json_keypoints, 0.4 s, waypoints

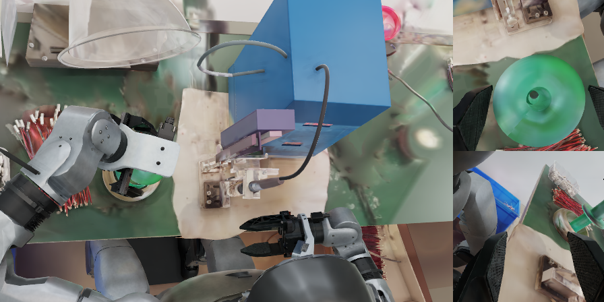R 88 -84 80, -4 97 -24, 79 18 58, 49. L 219 89 140, -17 -54 -82, -95 31 -1, 82. Camera 143 191 852, 13 -31 -94, -7 -95 30
{"right": {"points": [92.8, -200.6, 109.5, 61.0, -90.4, 60.4, 115.4, -78.1, 100.6]}, "left": {"points": [238.6, 154.1, 238.6, 170.3, 105.2, 139.0, 266.8, 73.3, 140.4]}}

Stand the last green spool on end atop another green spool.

{"right": {"points": [92.8, -200.5, 109.6, 60.5, -90.4, 60.1, 115.8, -78.0, 100.9]}, "left": {"points": [242.4, 165.3, 263.8, 173.5, 117.0, 164.3, 270.1, 84.4, 165.5]}}
